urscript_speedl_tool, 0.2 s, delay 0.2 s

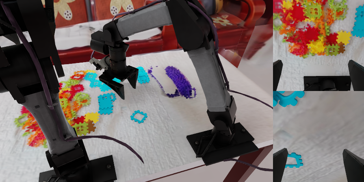R -39 481 563, -1 100 3, 55 -2 84, 74. L -283 227 489, -11 89 45, 97 -1 26, 87. Camera 529, 0 65 76, 100 0 0

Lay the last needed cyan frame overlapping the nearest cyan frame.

speedl(in_tool([-0.195, -0.134, 0.036, 0.01, -0.09, -0.09]), a=5) # right
rq_move(37) # right
speedl(in_tool([0.000, 0.000, 0.000, 0.00, 0.00, 0.00]), a=5) # left
rq_move(0) # left
